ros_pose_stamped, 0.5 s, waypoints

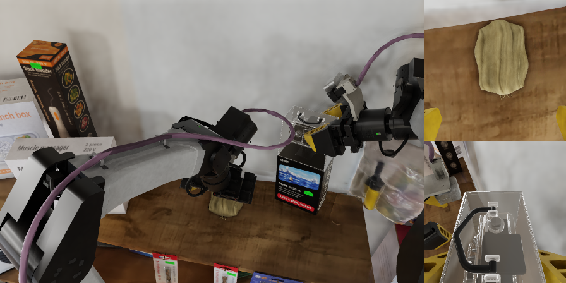R 399 -96 247, 27 82 -50, 94 -35 -7, 56. L 319 78 108, 40 -2 -92, -3 -100 0, 94. Camera -121 -7 705, 68 16 -71, 23 -97 0
right_pose: {position: {x: 0.3986, y: -0.0956, z: 0.2472}, orientation: {x: -0.722, y: -0.481, z: -0.391, w: 0.309}}
right_gripper: {position: 0.0558}
left_pose: {position: {x: 0.3193, y: 0.0782, z: 0.1076}, orientation: {x: 0.979, y: -0.017, z: 0.205, w: 0.004}}
left_gripper: {position: 0.0944}

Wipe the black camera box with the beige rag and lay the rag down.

right_pose: {position: {x: 0.3886, y: -0.0986, z: 0.2745}, orientation: {x: -0.691, y: -0.487, z: -0.426, w: 0.321}}
right_gripper: {position: 0.0153}
left_pose: {position: {x: 0.3287, y: 0.0733, z: 0.1052}, orientation: {x: 0.977, y: -0.013, z: 0.213, w: 0.002}}
